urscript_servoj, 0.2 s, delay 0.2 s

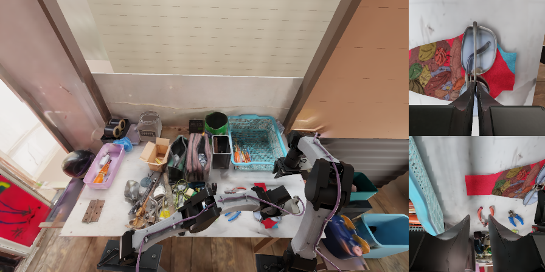R joints -7 119 97 -72 1 77, 375 -314 133, -7 -1 -100, -99 -11 7, 25. L joints -69 155 132 -35 5 16, 214 -272 34, 10 -53 -84, -99 -8 -7, 3. Camera -102 30 885, 68 3 -73, 8 -100 3
servoj([-0.1224, 2.0854, 1.6999, -1.2577, 0.0165, 1.3400]) # right
rq_move(181) # right
servoj([-1.2000, 2.6995, 2.3083, -0.6131, 0.0920, 0.2795]) # left
rq_move(246) # left

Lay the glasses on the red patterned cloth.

rq_move(179) # right
servoj([-1.2021, 2.6999, 2.3194, -0.5973, 0.0957, 0.2746]) # left
rq_move(255) # left
